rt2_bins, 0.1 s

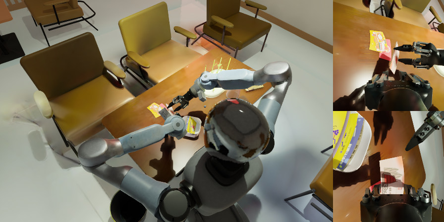R 506 -167 87, 29 66 -69, 31 62 72, 57. L 425 -116 131, 54 -41 -74, -7 -89 45, 29. Camera -105 327 1098, 49 -36 -79, -59 -81 1

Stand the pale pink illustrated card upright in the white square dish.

0 126 129 129 130 126 131 128 130 129 128 129 128 131 181
